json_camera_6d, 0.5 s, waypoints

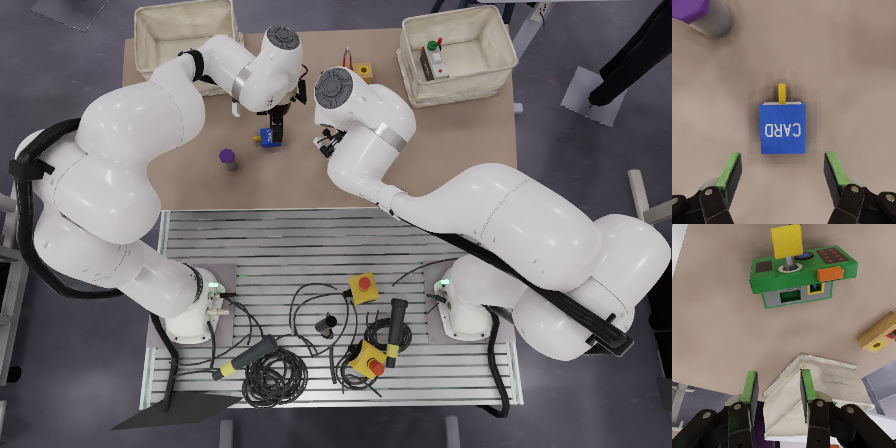R 94 -227 966, 30 -3 95, -59 -79 17, 42. L -174 -274 1127, -18 30 94, -11 -95 28, 73. Camera 1069, -1 -28 -96
{"right": {"position": [0.094, -0.227, 0.966], "rotation": [-0.746, 0.616, 0.251, -0.594, -0.787, 0.165], "gripper": 0.042}, "left": {"position": [-0.174, -0.274, 1.127], "rotation": [-0.977, 0.054, -0.204, -0.111, -0.953, 0.281], "gripper": 0.073}}

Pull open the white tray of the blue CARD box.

{"right": {"position": [0.093, -0.227, 0.966], "rotation": [-0.746, 0.616, 0.251, -0.594, -0.787, 0.166], "gripper": 0.042}, "left": {"position": [-0.182, -0.260, 1.170], "rotation": [-0.979, 0.057, -0.195, -0.112, -0.954, 0.280], "gripper": 0.074}}
